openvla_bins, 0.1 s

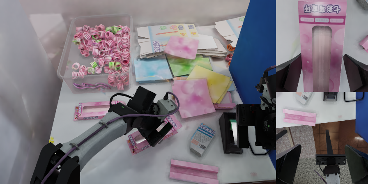R 305 125 575, 9 17 98, 100 2 -9, 87. L 62 152 859, 56 26 78, 51 64 -58, 81. Camera 855, -7 -61 -79

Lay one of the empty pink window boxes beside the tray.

128 128 128 128 128 128 255 135 132 132 127 120 117 217
